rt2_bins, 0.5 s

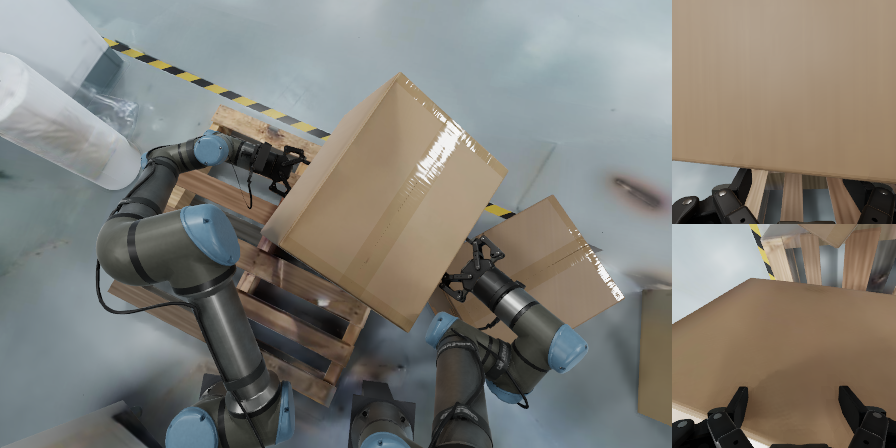R 456 -306 465, 61 58 -55, -79 53 -32, 88. L 653 72 297, -20 -95 -26, -96 24 -13, 88. Camera 302 -106 1326, 21 8 -97, 12 -99 -6

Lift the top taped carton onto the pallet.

0 134 139 113 128 129 131 0 130 143 113 128 129 131 0
